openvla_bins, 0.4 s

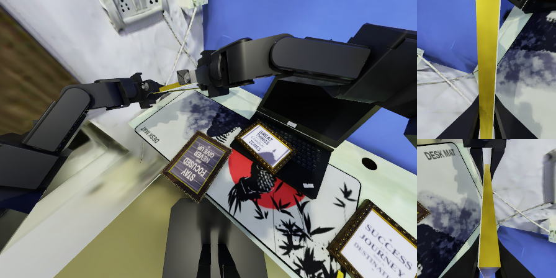R -27 -176 377, -55 -20 81, -17 -93 -34, 15. L -160 -179 452, 65 -36 67, 17 93 34, 15. Base. Camera 494, -1 -50 -86

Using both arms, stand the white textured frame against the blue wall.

132 103 107 105 96 157 0 124 93 90 106 95 157 0 128 128 128
